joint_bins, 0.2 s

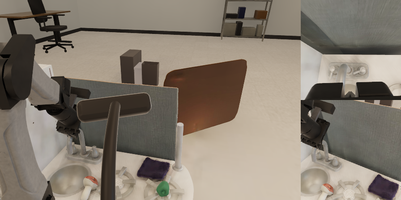R joints 22 93 47 -4 8 17, 348 130 151, 64 11 -76, 7 -99 -8, 0. Camera -190 -291 616, 86 23 -45, 25 -97 0

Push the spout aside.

136 133 134 124 128 143 0
